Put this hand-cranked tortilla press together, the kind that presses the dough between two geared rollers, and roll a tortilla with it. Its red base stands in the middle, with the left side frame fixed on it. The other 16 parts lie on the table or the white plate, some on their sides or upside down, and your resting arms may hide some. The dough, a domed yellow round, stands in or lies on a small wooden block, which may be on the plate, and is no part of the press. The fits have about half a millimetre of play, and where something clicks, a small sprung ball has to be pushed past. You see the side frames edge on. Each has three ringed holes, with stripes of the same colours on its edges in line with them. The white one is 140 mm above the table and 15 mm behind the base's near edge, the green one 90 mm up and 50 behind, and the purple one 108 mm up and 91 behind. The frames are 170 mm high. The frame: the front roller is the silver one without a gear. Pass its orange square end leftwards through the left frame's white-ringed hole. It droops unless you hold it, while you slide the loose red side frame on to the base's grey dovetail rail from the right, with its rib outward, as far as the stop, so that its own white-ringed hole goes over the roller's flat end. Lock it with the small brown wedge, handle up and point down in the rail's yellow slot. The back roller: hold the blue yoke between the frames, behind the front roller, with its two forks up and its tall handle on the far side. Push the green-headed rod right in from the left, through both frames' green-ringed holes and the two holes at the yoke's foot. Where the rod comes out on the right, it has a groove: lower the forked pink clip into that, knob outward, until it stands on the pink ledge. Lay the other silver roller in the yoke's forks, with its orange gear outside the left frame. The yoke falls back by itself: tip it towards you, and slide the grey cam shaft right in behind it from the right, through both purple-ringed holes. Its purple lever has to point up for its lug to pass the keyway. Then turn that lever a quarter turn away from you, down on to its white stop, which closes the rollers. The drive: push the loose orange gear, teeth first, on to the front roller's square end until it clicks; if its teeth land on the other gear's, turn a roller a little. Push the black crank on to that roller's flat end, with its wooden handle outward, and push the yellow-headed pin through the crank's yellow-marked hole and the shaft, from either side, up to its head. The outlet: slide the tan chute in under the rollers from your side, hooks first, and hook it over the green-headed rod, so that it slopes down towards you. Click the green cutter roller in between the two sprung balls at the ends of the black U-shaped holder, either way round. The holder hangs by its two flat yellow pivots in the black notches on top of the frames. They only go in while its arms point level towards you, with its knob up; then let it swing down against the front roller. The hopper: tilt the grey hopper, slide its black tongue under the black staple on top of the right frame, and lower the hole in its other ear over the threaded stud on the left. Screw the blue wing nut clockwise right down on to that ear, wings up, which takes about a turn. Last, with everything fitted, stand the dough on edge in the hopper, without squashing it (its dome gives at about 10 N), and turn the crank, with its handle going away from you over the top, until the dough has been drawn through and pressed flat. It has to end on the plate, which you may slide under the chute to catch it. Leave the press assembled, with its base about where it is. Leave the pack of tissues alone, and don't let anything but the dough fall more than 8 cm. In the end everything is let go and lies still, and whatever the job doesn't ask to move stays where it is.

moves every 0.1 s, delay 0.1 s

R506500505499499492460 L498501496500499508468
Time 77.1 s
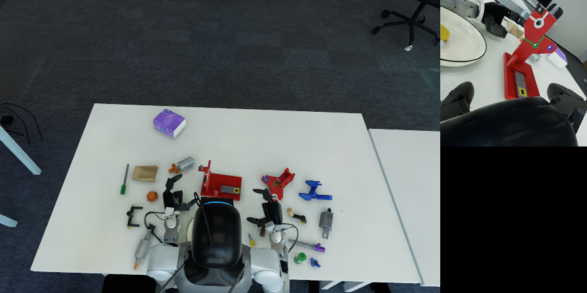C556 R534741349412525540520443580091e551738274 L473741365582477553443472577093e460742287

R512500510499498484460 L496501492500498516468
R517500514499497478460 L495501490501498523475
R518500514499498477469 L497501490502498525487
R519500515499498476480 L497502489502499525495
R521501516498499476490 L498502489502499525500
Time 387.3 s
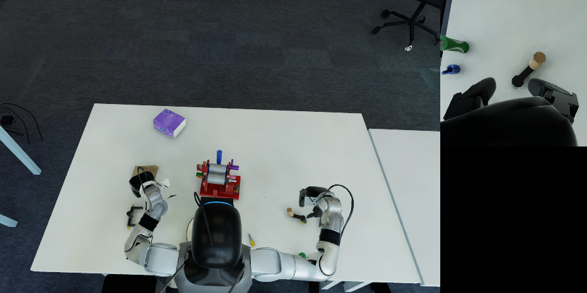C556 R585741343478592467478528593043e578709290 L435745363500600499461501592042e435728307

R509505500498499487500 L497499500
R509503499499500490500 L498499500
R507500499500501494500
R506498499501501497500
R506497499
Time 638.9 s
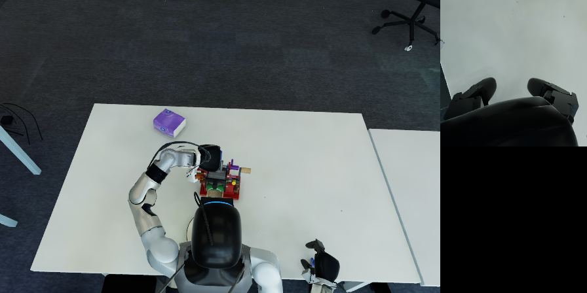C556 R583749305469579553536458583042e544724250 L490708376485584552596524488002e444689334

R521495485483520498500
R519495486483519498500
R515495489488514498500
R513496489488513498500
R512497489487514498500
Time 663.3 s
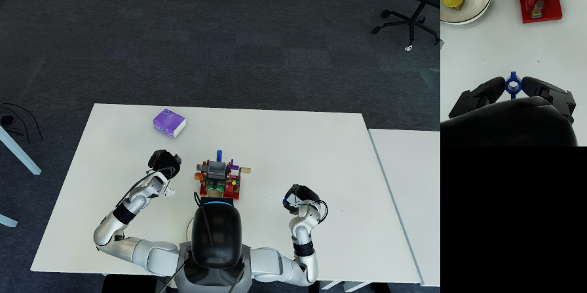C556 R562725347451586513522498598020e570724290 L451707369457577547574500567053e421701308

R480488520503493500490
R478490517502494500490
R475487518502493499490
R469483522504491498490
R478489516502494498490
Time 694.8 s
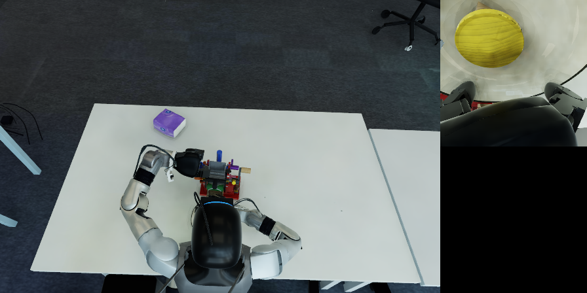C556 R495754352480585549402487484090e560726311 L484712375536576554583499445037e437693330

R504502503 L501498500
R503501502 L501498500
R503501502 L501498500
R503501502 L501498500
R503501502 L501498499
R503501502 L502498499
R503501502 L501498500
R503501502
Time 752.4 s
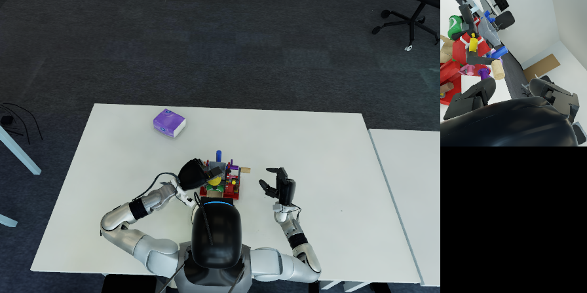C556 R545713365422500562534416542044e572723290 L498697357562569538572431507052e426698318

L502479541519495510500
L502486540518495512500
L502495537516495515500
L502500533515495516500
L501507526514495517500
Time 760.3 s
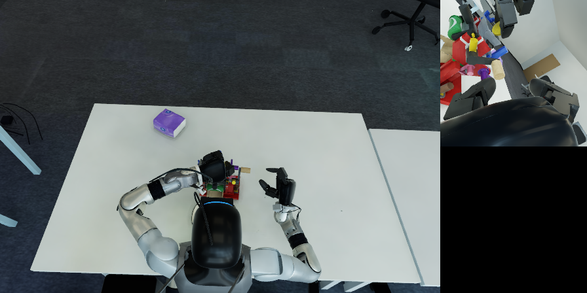C556 R545713365422500562534416542044e572723290 L500710375509561579599499489052e436695329

L500506500
L499505501
L499502501
L500500501
hold
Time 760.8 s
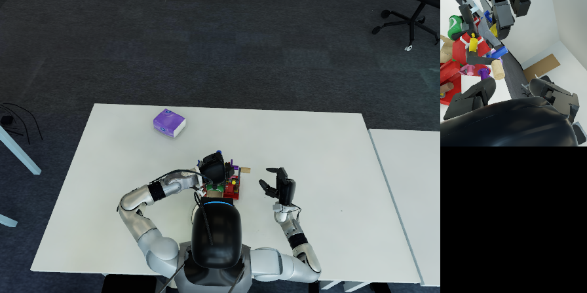C556 R545713365422500562534416542044e572723290 L500712374510561579599499488052e436696329

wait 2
L499499502
hold
L500501501
L500502500
L500501500500499500527
L499501501500499500527
L499500501500499500519
L500500500500500500513
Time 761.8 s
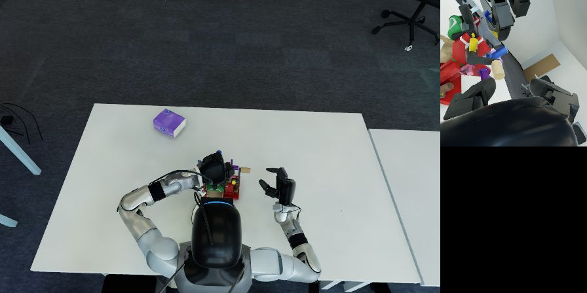C556 R545713365422500562534416542044e572723290 L500712375509561579599499489063e436696329

L500500500500500500510
L500500500500500500508
L500500500500500500507
L500500500500500500506
L500500500500500500505
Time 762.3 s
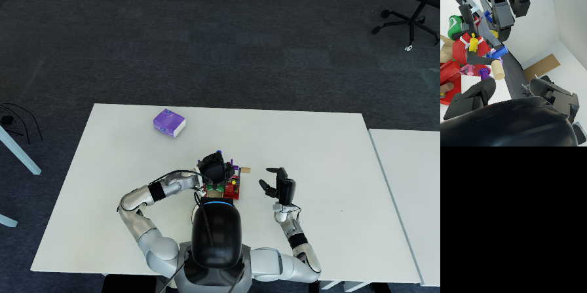C556 R544713365422500562534416543044e572722291 L500712375509561579599499489068e436695329

L500500500500500500505
L500500500500500500505
L500500500500500500505
L500500500500500500505
R495504503499498495500 L499495497500500500505
R491507506498497490500 L499490493500500500505
R488511508496496486500 L499479486500500499505
R488512508496495484500 L499470481499500499505
R488512508496495484500 L499472483497499493505
R488513508496495484500 L501478486496498487505
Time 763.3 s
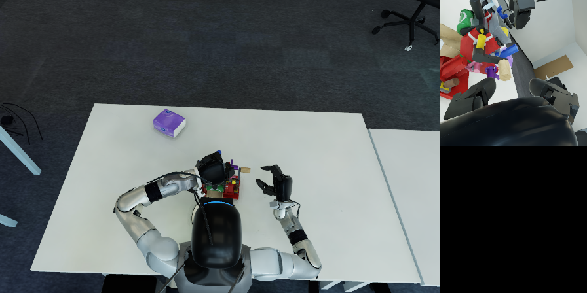C556 R539716368419517556516414548044e572721294 L499703369510561579599496491068e434693327

R492510505497497489500 L502481491495497481505
R496506503498499494500 L501480494495495478505
R500502501499500497500 L501477496495494477505
L501475497496494477505
L500472497496494478505
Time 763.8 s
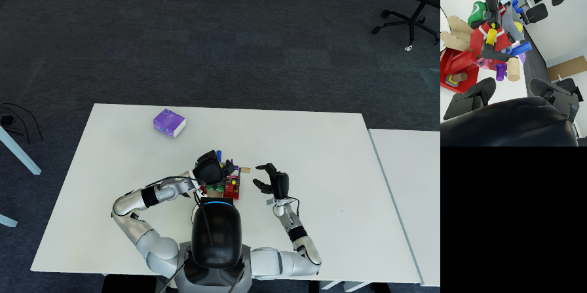C556 R538718369419524554509414551044e572721295 L500696367522561576595469498068e432695326

L499472497496493478505
L496471498495492478505
L494471498495491478505
L490470499496491479505
L488471499496490479505
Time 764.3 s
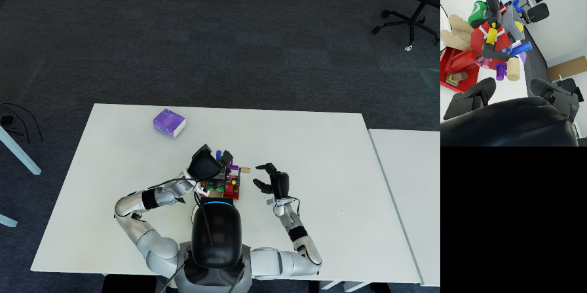C556 R538718369420524554508414550044e572720295 L499684366532557575580441511068e433697327

L482472501496489479505
L479474501496489480505
L471477502496488481505
L465481502496487481505
L459489503497487484505e489510487
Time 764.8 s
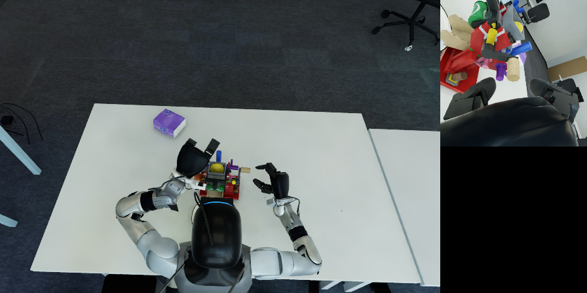C556 R538718369420524554508414550044e572720296 L487673366534552578554421529068e431699325

L458496503498488488505e486513483
L460498503499489491505
L462503503501491495505
L464510504502493497505
L465515504502493499505
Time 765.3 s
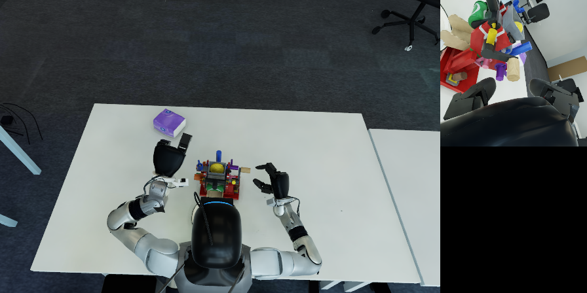C556 R538718369420524554508414550044e572720296 L471676369528551581540417539068e426703317

L478507502503496500505
L483507502505498503505
L484511504505498506505
L483515505504498508505
L487510504504499507505
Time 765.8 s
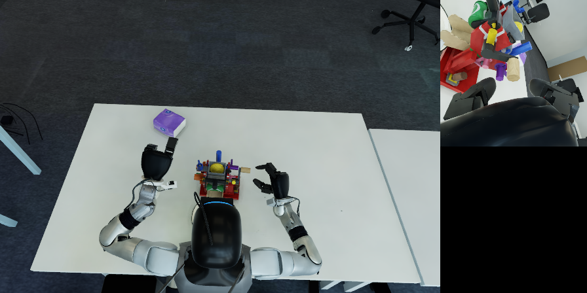C556 R538718369420524554508414550044e572720296 L461682370521548585541417537068e422707308

L490507503504499506505
L492506502503499505505e499506493
L492504502504500506505e499503493
L492502502505501508505
L492502502505501509505
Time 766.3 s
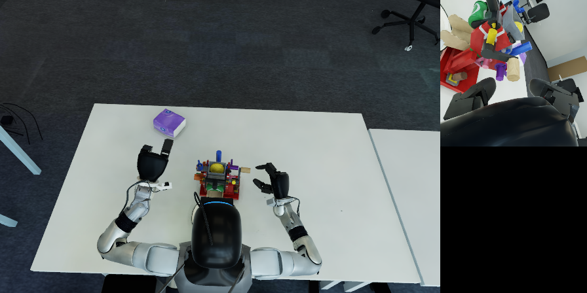C556 R538718369420524554508414550044e572720296 L457684372518545588547418533068e421708304

L492501502504501509505
L492502501504501509505
L495501501503500507505
L498501500502500504505
hold
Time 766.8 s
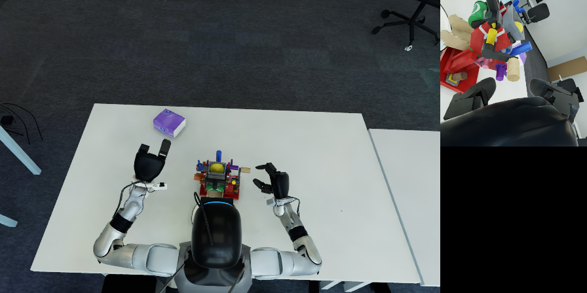C556 R538718369420524554508414550044e572720296 L455685372514541590554421528068e420707301

hold
hold
hold
R493502504
R487504508
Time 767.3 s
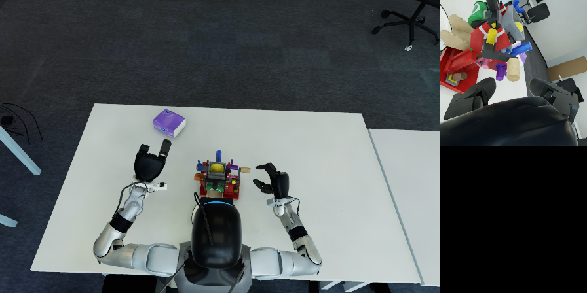C556 R538718370420524554508414550044e572721296 L455685372514541590555421527068e420707301

R489504507
R490507506499499500500
R491506506
R490506507
R493505505
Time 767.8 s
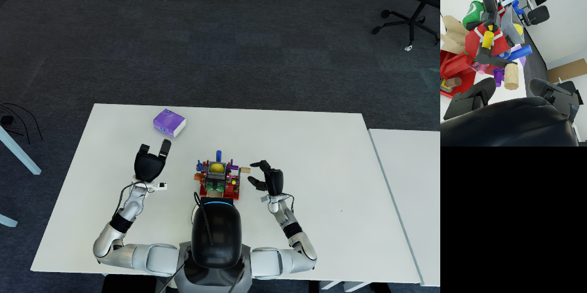C556 R532719373419524553507413550044e570723300 L455685372514541590556422527068e420707301

R494505504
R494504504
R494504504
R494504504
R493504504
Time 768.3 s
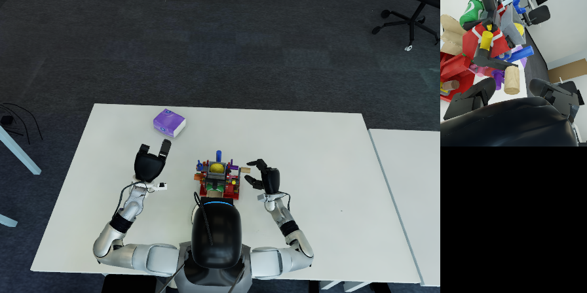C556 R530720374419524553507414550044e568724302 L455685372514541590556422527068e420707301

R494504504
R496503502
R498502501
hold
hold
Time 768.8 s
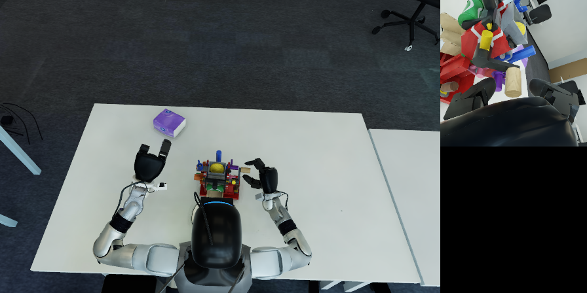C556 R529721375419525553507414551044e567725302 L455685372514541590556422527068e420707301

hold
R499501500500500501460
R499500500500500500460
R500500500500500500469
R500500500500500500486
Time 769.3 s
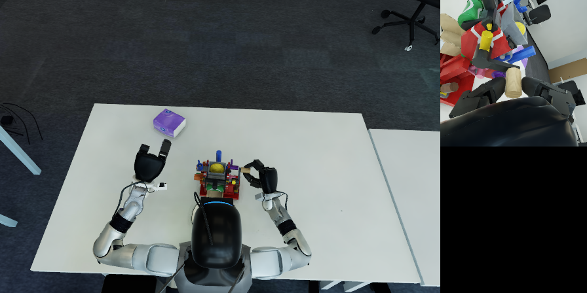C556 R529721375419525553507414551018e567725302 L455685372514541590556422527068e420707301

R499500500500500500486
R499500500500500500486
R500506503
R500512506
R501518507
